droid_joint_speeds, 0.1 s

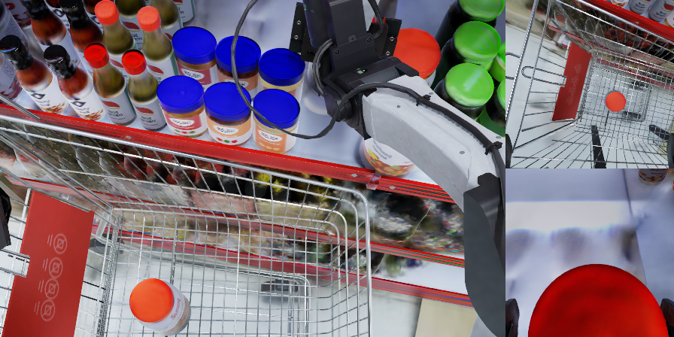R joints 12 109 75 -3 28 21, 524 -195 143, 79 -31 -53, -38 -93 -2, 90. L joints 13 78 97 -84 7 11, 274 276 292, 44 -2 -90, 1 -100 2, 98. Camera 58 26 802, 38 -7 -92, -19 -98 0

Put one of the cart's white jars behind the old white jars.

[0.00, -0.03, 0.03, 0.02, 0.07, 0.01, 0.03, 0.00, 0.00, 0.00, 0.00, 0.00, 0.00, 0.00]
